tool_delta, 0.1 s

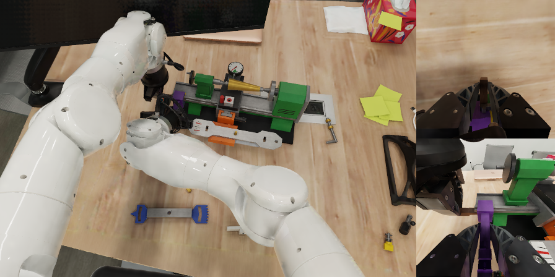R -100 729 481, 17 60 78, 98 -1 -21, 16. L -147 727 543, 2 99 10, 20 -10 97, 15. Camera 802, 0 88 47, 100 0 0

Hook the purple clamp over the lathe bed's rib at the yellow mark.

R500500500500500500484 L500500501500500500515
